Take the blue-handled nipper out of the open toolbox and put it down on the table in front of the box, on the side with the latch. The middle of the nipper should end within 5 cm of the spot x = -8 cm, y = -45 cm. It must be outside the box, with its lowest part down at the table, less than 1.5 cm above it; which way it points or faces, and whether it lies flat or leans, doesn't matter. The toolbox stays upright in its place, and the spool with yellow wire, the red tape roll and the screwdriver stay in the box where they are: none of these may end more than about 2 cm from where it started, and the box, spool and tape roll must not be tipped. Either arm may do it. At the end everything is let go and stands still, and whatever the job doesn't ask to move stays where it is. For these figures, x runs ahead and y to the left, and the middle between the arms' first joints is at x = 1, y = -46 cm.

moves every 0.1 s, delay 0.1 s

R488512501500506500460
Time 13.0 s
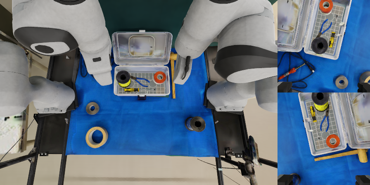C576 R544618307501600498521502598078e656530286 L474615306498600500523501403079e363529280

R476524502500512500460
R462540504500519500466
R452555504499524499487
R446566505498527497508
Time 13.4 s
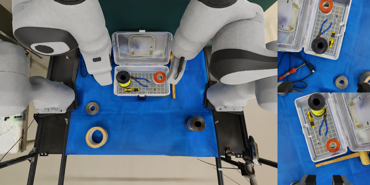C576 R539621308497600499531502595024e649528287 L474615306498600500523501403078e363529280

R443570506498528497500
R442571506498528497500
R443572506497528497500
R447573505497528498500
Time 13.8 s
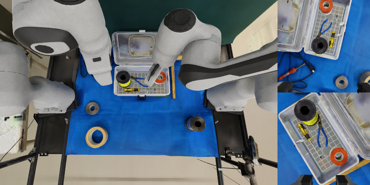C576 R525638309496600500555502583028e625524291 L474615306498600500523501403078e363529280

R451574505497528498500
R459574504498525499500
R465573503498522499500
R475560502499514499500
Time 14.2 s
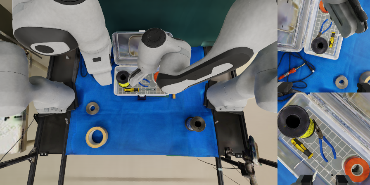C576 R514655310496600499573504568028e601527296 L474615306498600500523501403078e363529280

R483548501500508499500
R489530501500504499500
R493516500
R495507500
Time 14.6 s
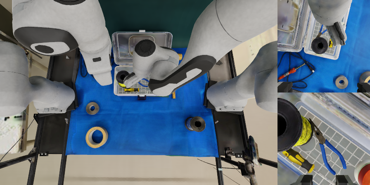C576 R509670310497600497580504559028e585534300 L474615306498600500523501403078e363529280

R496503500
R497503500
R498504500
R499504500
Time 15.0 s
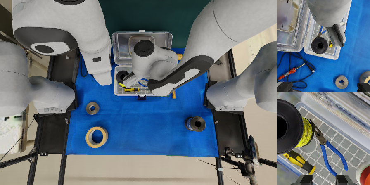C576 R508671310497600498581504559028e584534300 L474615306498600500523501403078e363529280

R499504500
R499504500
R499504500
R499503500
